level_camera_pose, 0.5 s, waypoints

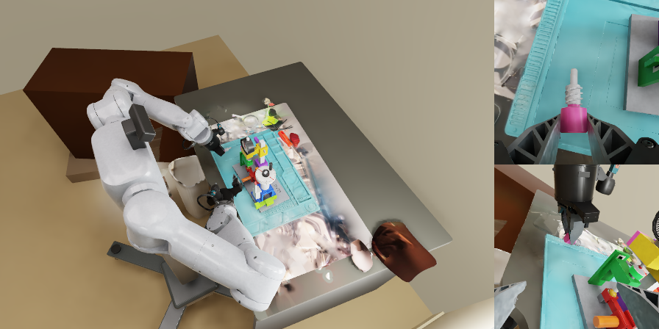R -88 1016 637, -3 31 95, 86 -48 19, 81. L -116 1066 814, 34 91 23, 60 -3 -80, 21. Camera 1118, 0 82 57, 100 0 0
R478754409497531595586452519081 L471767453534591523560497420021

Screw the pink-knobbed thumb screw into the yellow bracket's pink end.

R478754409497532595586452519083 L477759456543590491506488401005
